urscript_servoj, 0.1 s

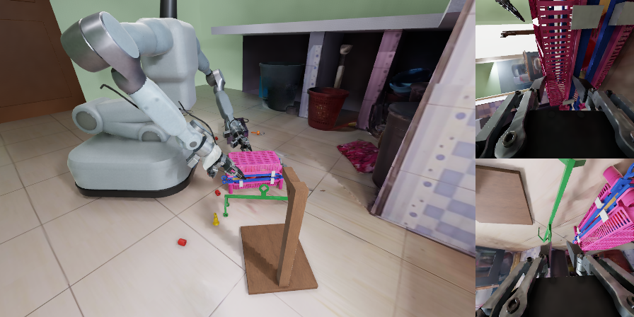R joints -49 3 -49 116 -111 -13 -22, 332 -330 210, 68 20 -71, -28 96 0, 32. L joints 34 -47 63 -72 57 -4 -37, 376 6 140, 41 -88 -25, -4 26 -97, 53. Camera 328 -1060 712, -2 87 -49, 100 3 0
servoj([-0.8619, 0.0599, -0.8505, 2.0174, -1.9448, -0.2263, -0.3867]) # right
rq_move(176) # right
servoj([0.5880, -0.8276, 1.0922, -1.2637, 0.9892, -0.0708, -0.6515]) # left
rq_move(121) # left

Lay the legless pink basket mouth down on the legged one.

rq_move(173) # right
servoj([0.5931, -0.8389, 1.0987, -1.2336, 0.9935, -0.0708, -0.6494]) # left
rq_move(224) # left
